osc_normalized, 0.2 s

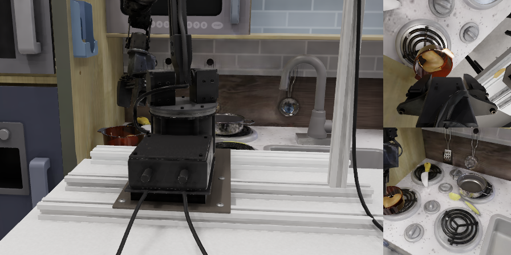R 210 124 119, -31 4 -95, -71 -67 20, 55. Camera -599 -72 280, 96 10 -25, 10 -99 1

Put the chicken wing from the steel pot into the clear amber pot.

done
